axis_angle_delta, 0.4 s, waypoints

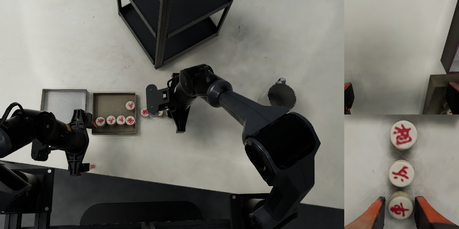R 258 -48 21, -5 16 -99, 98 18 -2, 35. L 127 157 29, 6 -31 -95, 99 12 2, 100. Camera -2 0 858, 28 -6 -96, 11 -99 9

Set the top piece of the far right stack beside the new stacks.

right position: 0.1 3.7 2.8; rotation: -0.93 -0.35 0.08 0.3; gripper: 3.5
